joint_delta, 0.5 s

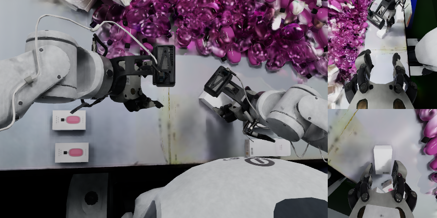R joints -57 -32 23 -125 -45 15 62, 269 -139 38, 22 26 -94, 77 -64 0, 56. L joints 40 -23 -22 -123 37 -34 -24, 275 70 195, 0 -79 -62, -100 0 0, 57. Camera 153 197 857, 11 -21 -97, -2 -98 21

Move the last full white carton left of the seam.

R490485488534487492478495 L500500500500500500500499
